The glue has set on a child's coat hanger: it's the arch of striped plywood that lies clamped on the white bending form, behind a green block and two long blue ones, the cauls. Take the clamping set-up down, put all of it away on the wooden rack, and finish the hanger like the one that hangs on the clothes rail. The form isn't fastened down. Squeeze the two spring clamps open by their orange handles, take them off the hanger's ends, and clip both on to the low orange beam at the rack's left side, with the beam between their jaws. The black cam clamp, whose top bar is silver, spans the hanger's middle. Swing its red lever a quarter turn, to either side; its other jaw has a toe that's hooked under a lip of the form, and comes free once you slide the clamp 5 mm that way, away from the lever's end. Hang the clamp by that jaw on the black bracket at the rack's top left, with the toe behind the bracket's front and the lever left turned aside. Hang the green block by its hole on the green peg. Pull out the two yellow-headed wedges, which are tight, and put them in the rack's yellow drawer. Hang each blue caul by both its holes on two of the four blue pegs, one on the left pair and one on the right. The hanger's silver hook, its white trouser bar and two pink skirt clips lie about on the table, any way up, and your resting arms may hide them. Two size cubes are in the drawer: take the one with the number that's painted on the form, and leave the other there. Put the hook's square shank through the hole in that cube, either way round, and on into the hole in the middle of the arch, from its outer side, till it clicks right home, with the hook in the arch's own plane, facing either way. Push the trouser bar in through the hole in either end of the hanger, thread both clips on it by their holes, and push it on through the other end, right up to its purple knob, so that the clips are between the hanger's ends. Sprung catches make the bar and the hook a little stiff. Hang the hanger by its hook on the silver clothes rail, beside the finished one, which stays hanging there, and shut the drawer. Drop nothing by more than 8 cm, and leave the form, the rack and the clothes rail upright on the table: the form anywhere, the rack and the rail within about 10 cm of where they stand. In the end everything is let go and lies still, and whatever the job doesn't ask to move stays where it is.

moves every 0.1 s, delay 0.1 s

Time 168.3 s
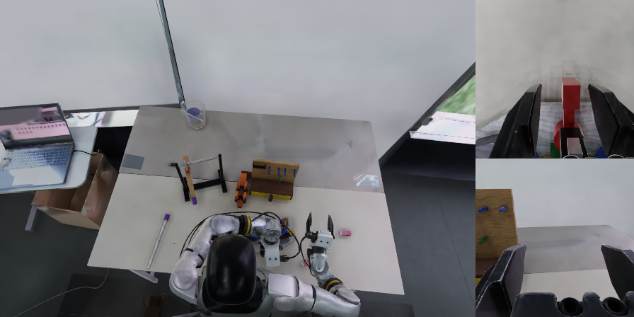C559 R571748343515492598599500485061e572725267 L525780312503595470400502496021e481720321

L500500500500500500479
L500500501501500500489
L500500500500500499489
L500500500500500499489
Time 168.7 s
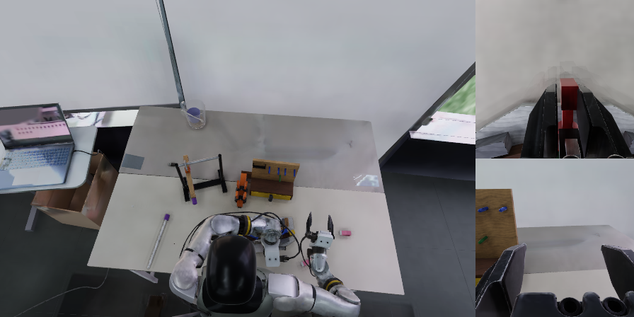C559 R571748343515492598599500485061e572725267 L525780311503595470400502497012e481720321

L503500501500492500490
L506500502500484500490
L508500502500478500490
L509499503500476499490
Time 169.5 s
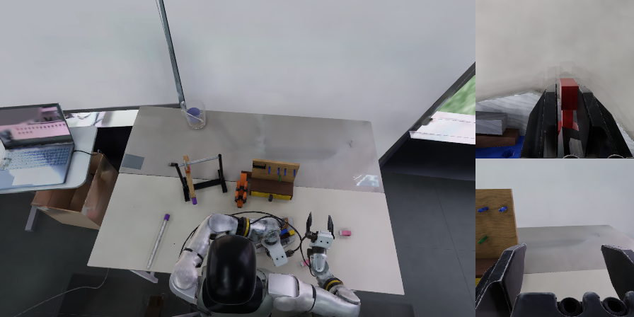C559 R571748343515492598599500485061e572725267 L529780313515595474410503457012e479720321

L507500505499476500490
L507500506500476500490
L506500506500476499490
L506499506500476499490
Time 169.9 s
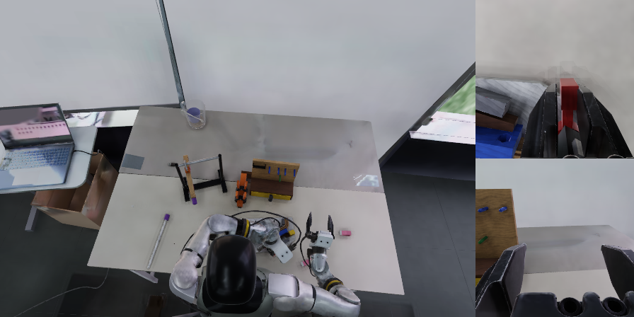C559 R571748343515492598599500485061e572725267 L531780315523595480428503431012e479722321

L505499506500476499490
L505500507500476500490
L504500507499477500490
L503499508499477500490
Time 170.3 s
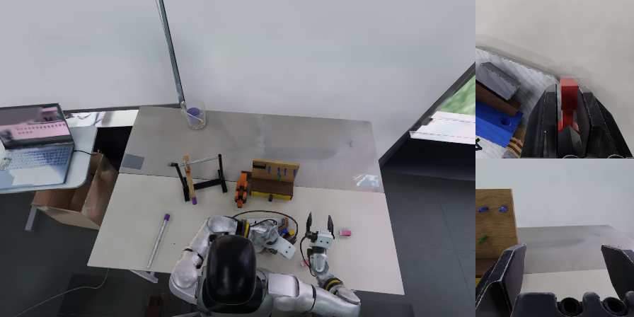C559 R571748343515492598599500485061e572725267 L532780317528595486447503415012e479724320

L503499508499477500490
L502500508500477500490
L502500508500477500490e504515492
L501499509500477500490
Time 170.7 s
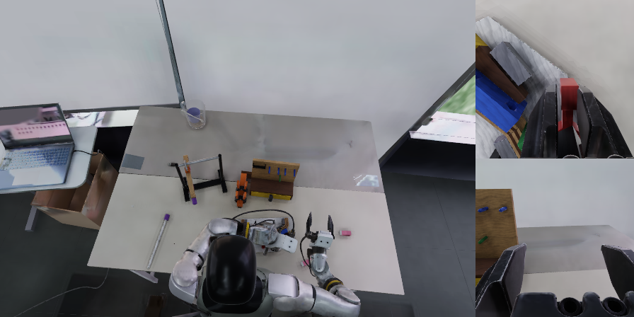C559 R571748343515492598599500485061e572725267 L533780319531595494472503404012e481727318

L500499509500477500490
L500499509500477500490
L499499509500477500490
L499499509500478500490
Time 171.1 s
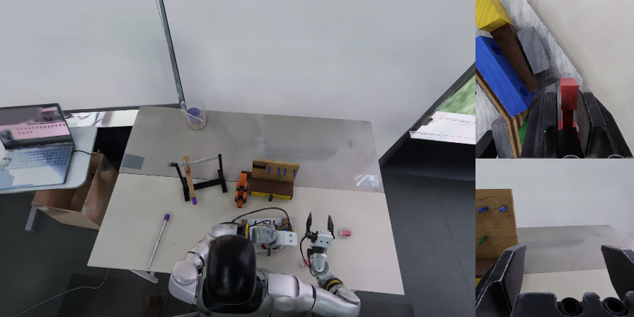C559 R571748343515492598599500485061e572725267 L533780322532595503504502400012e482733314

L498499509500478500490
L498499509500478500490
L499499506500486500490
L500499501500494500490
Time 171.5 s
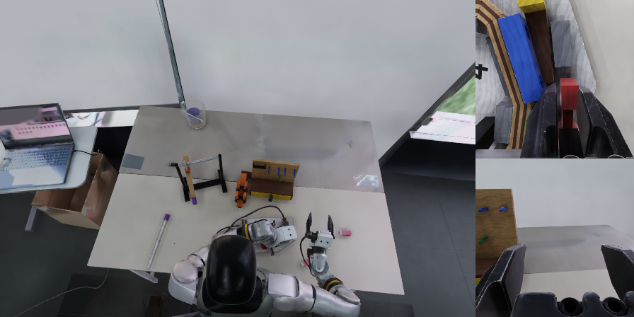C559 R571748343515492598599500485061e572725267 L533780325530595510525502403012e484735312

hold
hold
hold
hold
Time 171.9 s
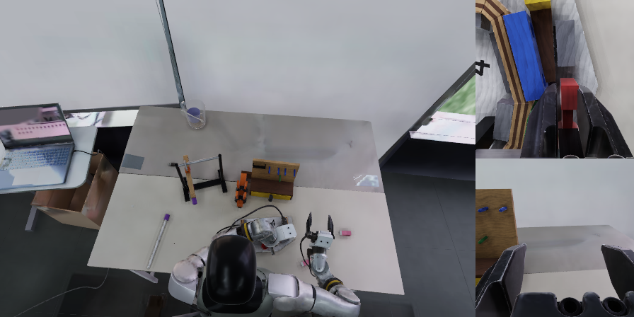C559 R571748343515492598599500485061e572725267 L533780325530595511527502404012e484735312

hold
hold
hold
hold
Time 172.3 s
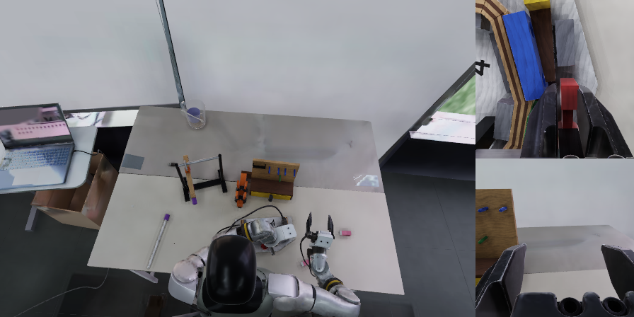C559 R571748343515492598599500485061e572725267 L533780325530595511527503404012e484735312

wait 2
L501499498500505500490
L501500496500509500490
L501500496500512499490
L502500496501513499490
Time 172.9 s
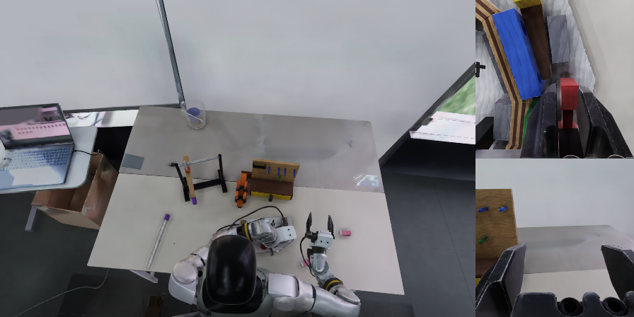C559 R571748343515492598599500485061e572725267 L532780324530595508518503402012e483734313

L501500498500509499490
L501500499500504499490
L501500502
L501501504
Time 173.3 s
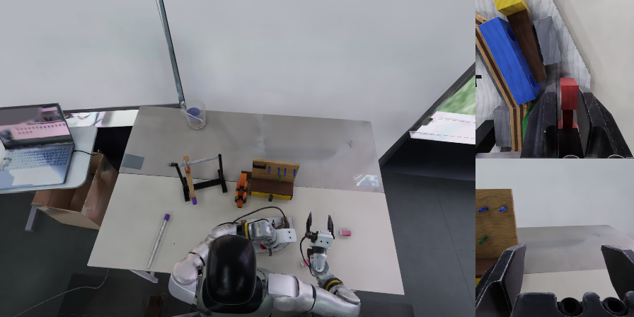C559 R571748343515492598599500485061e572725267 L532780323531595506509504401012e482731316

L501501507e498490507
L500501510e498488508
L500501508
L499501505
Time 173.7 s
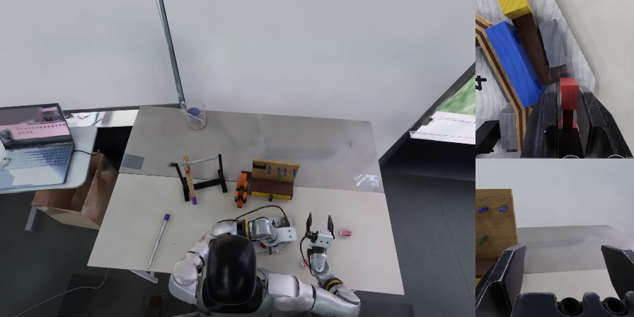C559 R571748343515492598599500485061e572725267 L533780324531595506508503400012e482730317

L499501505
L499495504
L499490504
L499490503
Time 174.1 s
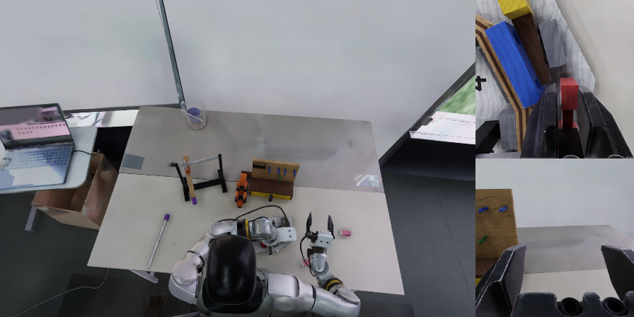C559 R571748343515492598599500485061e572725267 L533780324531595506508503400012e482729317

L500493504
L500497504
L500498504
L500498504
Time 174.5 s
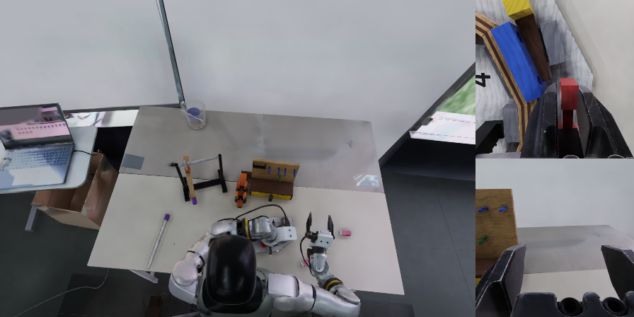C559 R571748343515492598599500485061e572725267 L533778324531595506509503400012e482728317

L500498504
L500498503
L500499503
L500499502
hold
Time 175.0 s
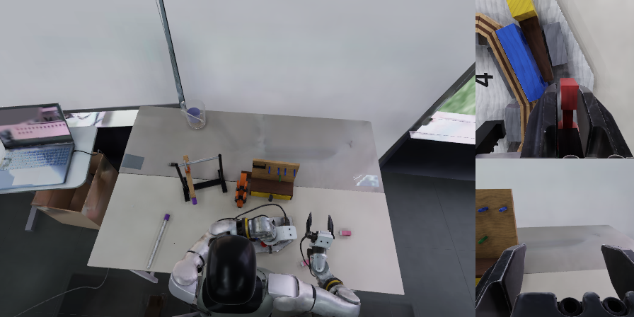C559 R571748343515492598599500485061e572725267 L533778325531595506510503401012e482728317

hold
hold
L500497498
L500494496
L499485495
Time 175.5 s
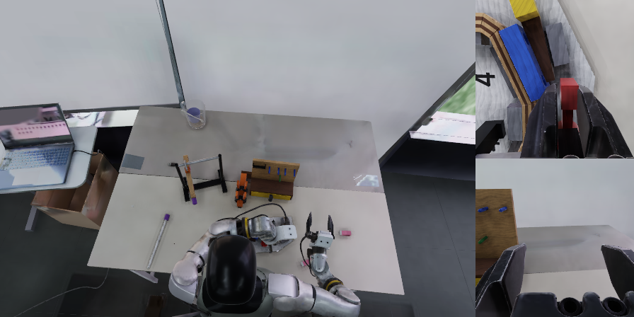C559 R571748343515492598599500485061e572725267 L533777325531595506511503401012e482728317

L500478493
L499473500505502501490
L498472508510503501490e500479507
L497478515515504501490
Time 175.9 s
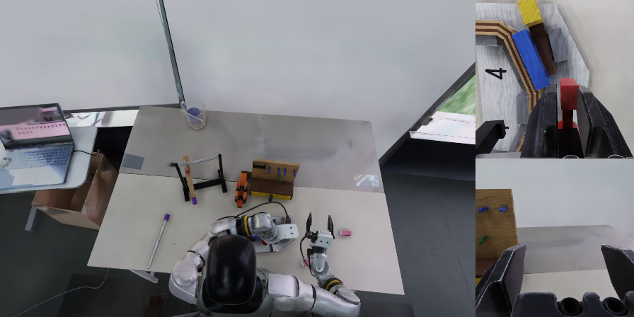C559 R571748343515492598599500485061e572725267 L533768326531594513509510401012e482725318

L495486519517504501490
L495490522520504502490
L494489526522503502490
L494489528523503502490e493488506
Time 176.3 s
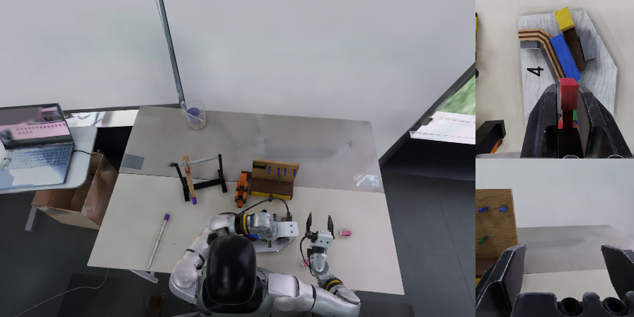C559 R571748343515492598599500485061e572725267 L532763333532590531505531405012e481720320

L493489530524503502490e491486507
L495491527523504501490
L496493523521504501490
L496492527523503501490
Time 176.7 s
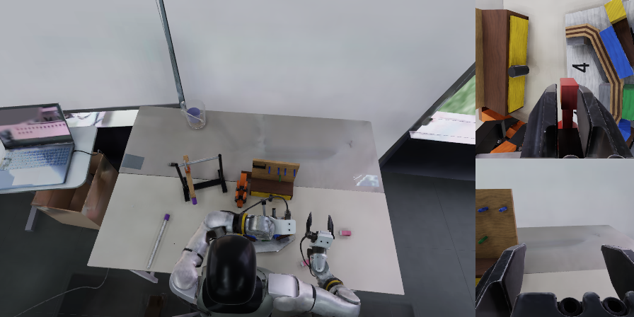C559 R571748343515492598599500485061e572725267 L530759342533579552500555416012e478717322

L495490529524503501490
L495491530524503501490e493491504
L495491530524503501490e493491504
L496494528523503501490
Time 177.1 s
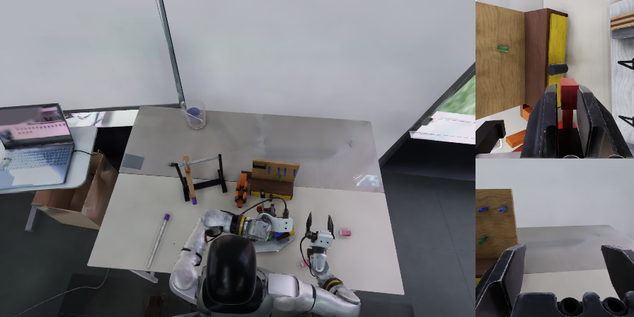C559 R571748343515492598599500485061e572725267 L528756353535560572496577437012e476716324

L495496527523504501490
L495494530525503500490
L495494530524503500490
L495495530524503500490
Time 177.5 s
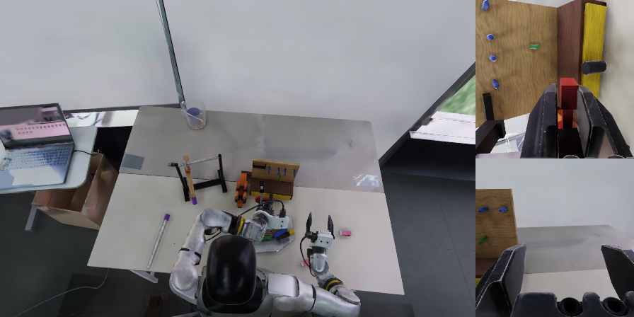C559 R571748343515492598599500485061e572725267 L527756360538543582493589456012e474717324

L494494531525503501490
L494495529524503501490
L495495525521502501490
L497495520518502501490
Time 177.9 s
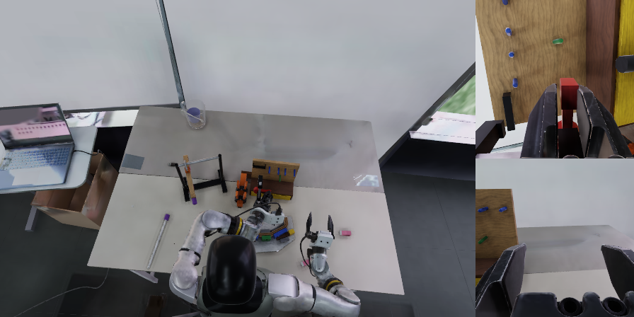C559 R571748343515492598599500485061e572725267 L525755369541523588492597479012e474720324

L498495513512502500490
L498495512511501500490
L498496511510501500490
L496496513511501501490
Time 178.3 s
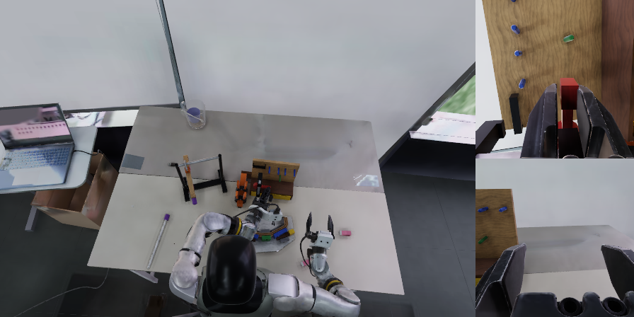C559 R571748343515492598599500485061e572725267 L525755373542513590492599490012e474722323

L497495512511501501490
L499495511511502501490
L498496510510501501490
L498495507508501501490
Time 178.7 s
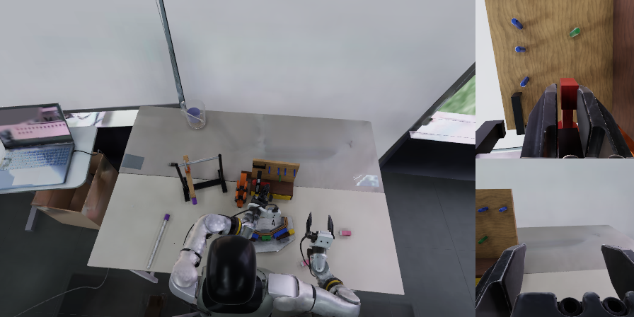C559 R571748343515492598599500485061e572725267 L524755376544504590492600499012e474724323

L499496504505500501490
L500496503504500501490
L499496503503500501490
L499497503503500501490
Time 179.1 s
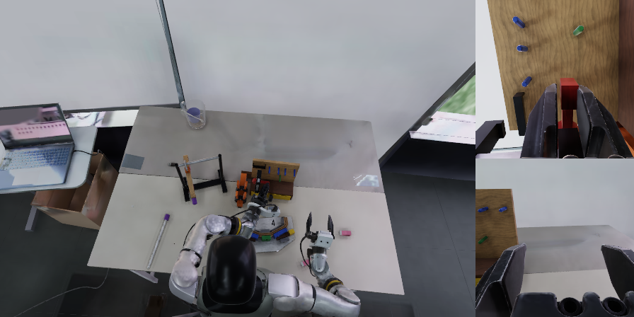C559 R571748343515492598599500485061e572725267 L525755376544503590492600501012e474725322

L499497502
L498497502
hold
hold
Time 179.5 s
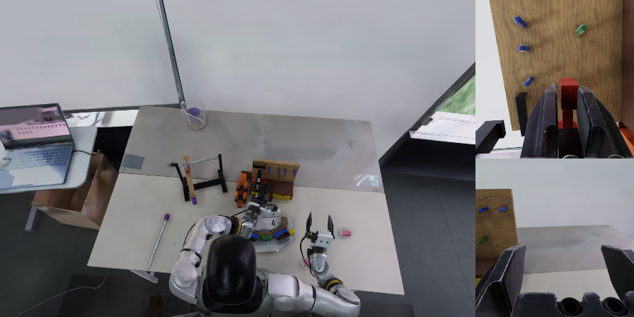C559 R571748343515492598599500485061e572725267 L525754376544501590492600503012e474725322

hold
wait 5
L501500508500499499490
L501500515501497499490
L501500520
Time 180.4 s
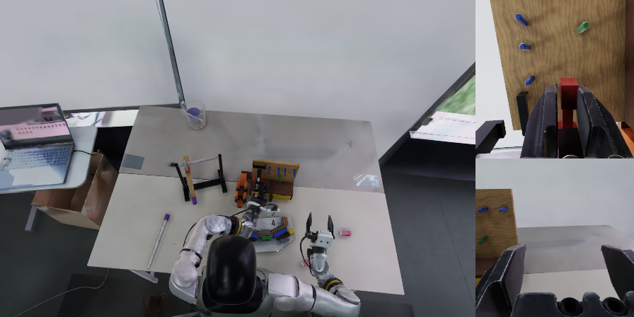C559 R571748343515492598599500485061e572725267 L525754380542500591492600504012e475726321

L502500519
L501500513
L501500511
L501500509
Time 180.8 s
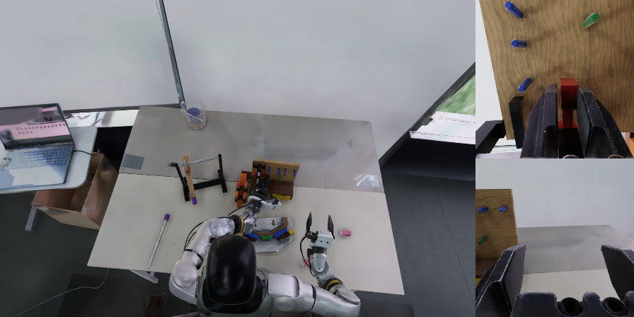C559 R571748343515492598599500485061e572725267 L525754384541500591492600504012e478727320

L502500510
L501500508
L501499506
L501499502
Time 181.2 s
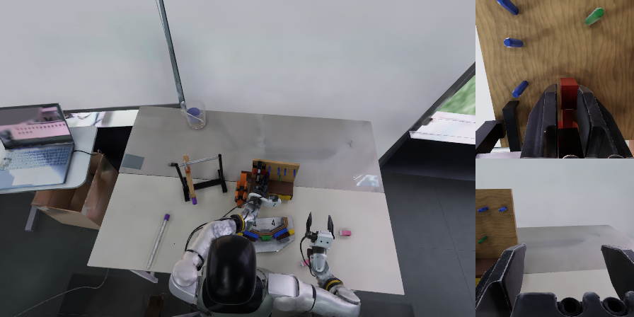C559 R571748343515492598599500485061e572725267 L525754387541500591493600504012e480729318

L501503501
L502506500
L500507501
L500503501
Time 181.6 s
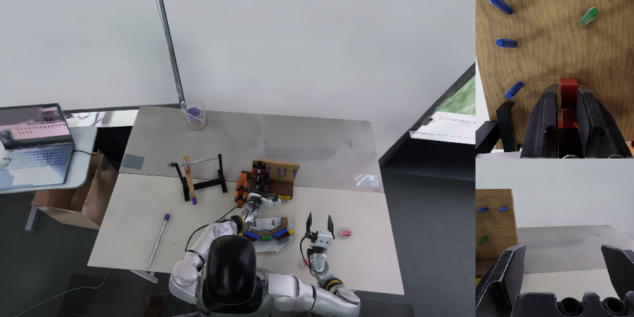C559 R571748343515492598599500485061e572725267 L525756387541500591493600503012e481730317

hold
hold
hold
hold
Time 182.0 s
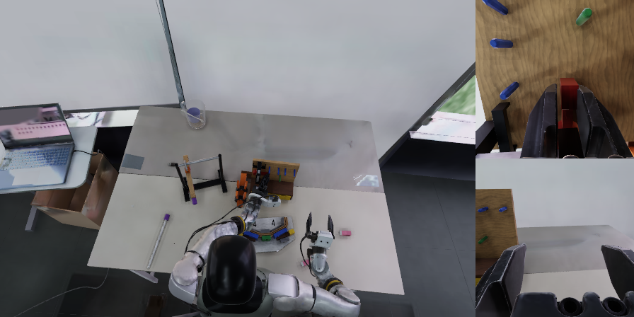C559 R571748343515492598599500485061e572725267 L525756387541500591493600504012e481731316

R490500498501492498479 L501500500500501500516
R480500496502484495479 L501499500500500500516
R474501495503479493488 L501500500500500500512
R472501494503478493500
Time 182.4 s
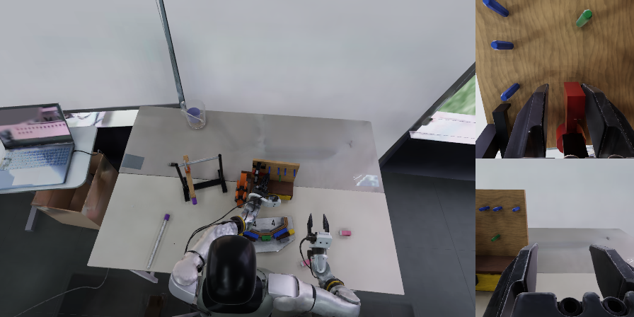C559 R566747342500490599600495499040e572725268 L525755387542499591492600504026e481731316

R472501494503478493500
R471501493503478493500 L501503498
R474501493503480494500 L494501485
R477502494502482495500 L489499471499502500500
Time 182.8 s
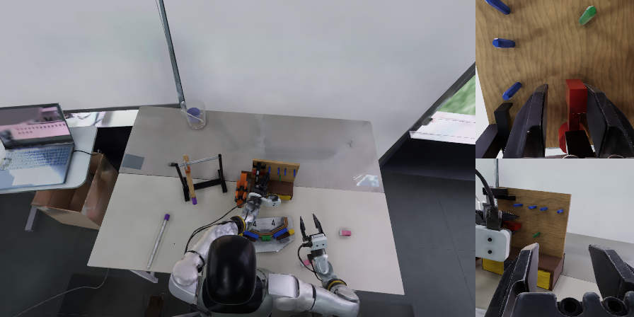C559 R556747341473487595596487526040e572726269 L525755386542499591492600505026e479730318

R481502495502485496500 L486498465
R483502494502485495500 L494488464498509499500
R482502493502484494500 L490474473499513499500
R486502494502487495500 L493474480499513498500
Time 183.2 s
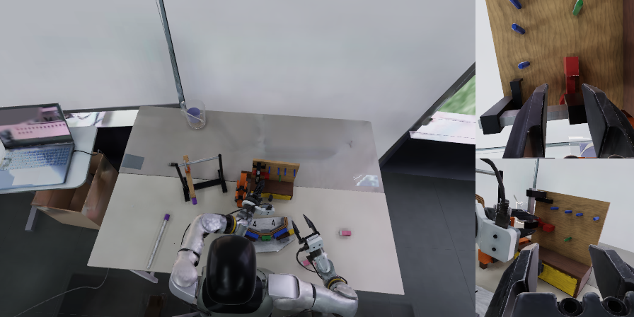C559 R548748339452487587587479545040e572728270 L518751378548500588490599506026e467722325

R485503494502487495500e498506500 L497476477498516498500
R484503493503486494500e498507500 L495472478498517498500
R488502495502489495500 L495473483499514498500
R487502494503487493500 L497476477498517498500
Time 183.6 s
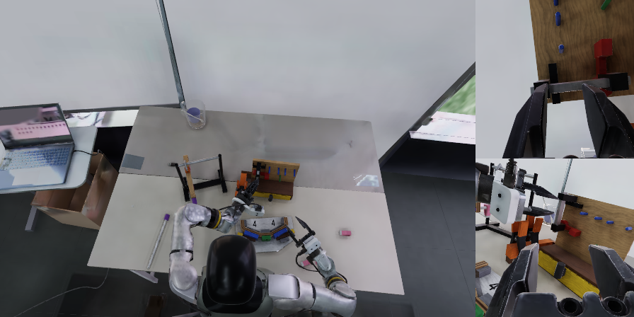C559 R542749336437489577577472558040e571729271 L513742373561501580491599506026e456710327

R484502492504484493500 L494474475499519498500
R488502494503488495500 L494478481500514498500
R489504492502488495500 L498496472499515498500
R486505490503486493500e498506501 L496507466499515499500
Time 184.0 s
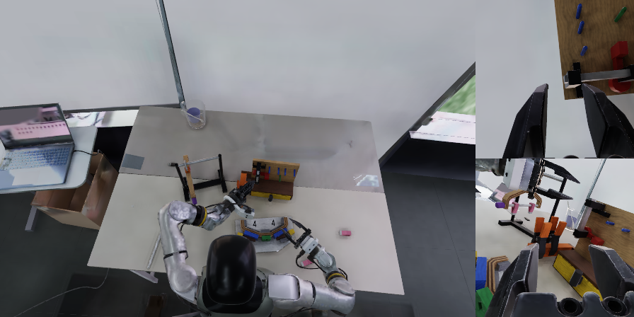C559 R537749334424492565563464569040e571730273 L510737366573502568492600506026e447703325

R489503493503489494500e497507499 L494503473500512498500e481503495
R491503493503490494500 L498513475500508498500e489513498
R491503492503489493500 L501522477500505498500
R489503492504488493500 L501523478502504498500
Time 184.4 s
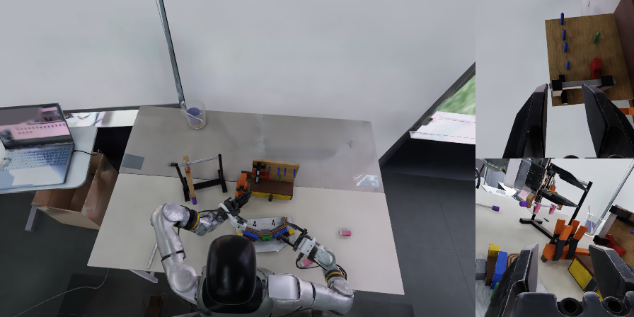C559 R532751331415496553549457576040e571731274 L508744357580503560493600505026e443706324

R487504489505486492500 L501512487502503499500
R485507487505483490500 L501501494
R485509485506482488500 L502495498
R486509485506482488500e497506505 L502495499
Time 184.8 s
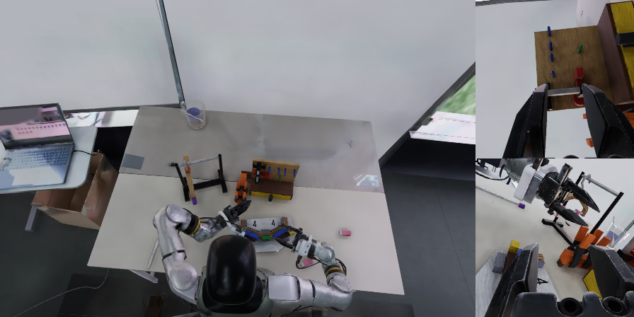C559 R527753325406506532524446581040e570732277 L507748354581503558492600506026e444710325

R487510485507482487500e497507504 L502495499
R489508488508483487500 L502495499
R490509489509483486500 L502495499
R490510488508483487500 L502496500
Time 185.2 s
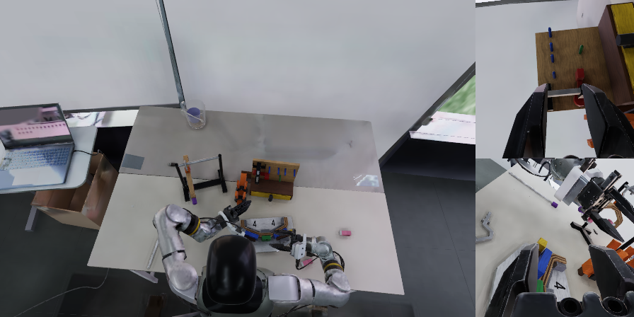C559 R523756321403518515501439579040e570733279 L508747354582502558493600506026e444710325

R491510488509484486500 L501497500
R492510488509484486500
R494511490510485485500
R496511492511485485500
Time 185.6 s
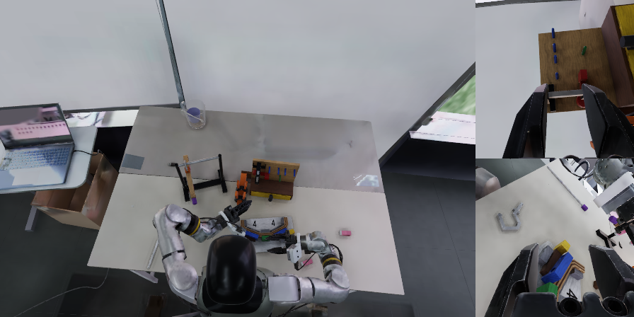C559 R520760316406534498475433570040e570733281 L508746354582501558494600507026e444710325

R497511493511486485500e498504502
R496510494511486485500e498504502
R496509496512488485500
R498510496513488484500
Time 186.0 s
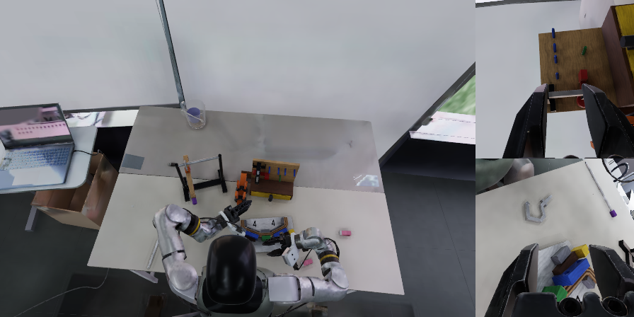C559 R519765313416553488450433555040e569734282 L508746354582501558494600507026e444710325

R498509499514488484500
R499509499513489484500
R499509502514490484500
R499508502515490485500
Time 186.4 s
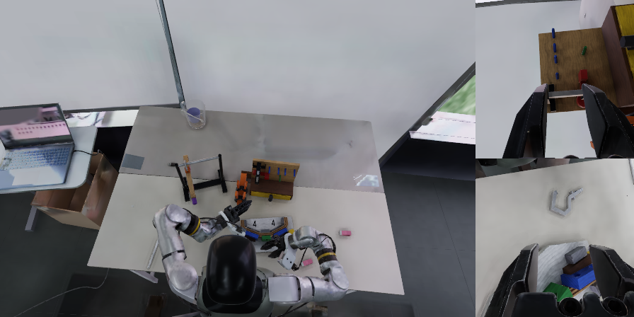C559 R519769311430570487430438537040e569734282 L508746354582501558494600507026e444710325

R500508504515491485500
R501507506516492484500
R501506507516493484500
R500505508517494485500
